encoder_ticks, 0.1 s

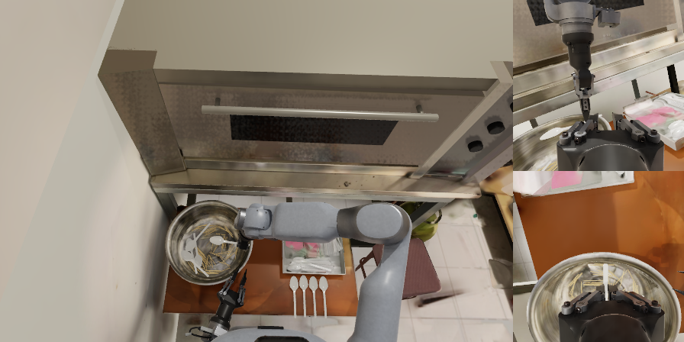R joints -130 -80 87 98 -81 46 3, 415 91 151, 6 20 -98, -99 12 -3, 6. L joints 116 -71 -14 -132 18 -7 -9, 309 75 185, 93 -35 -12, -37 -90 -25, 24. Camera 59 50 1316, 50 -1 -87, 1 -100 2
565,1134,3036,3164,1129,2572,2078,6,3373,1239,1887,547,2250,1968,1941,24

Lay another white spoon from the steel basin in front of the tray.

580,1138,3026,3187,1290,2560,1947,0,3298,1227,1903,561,2235,2021,1972,25
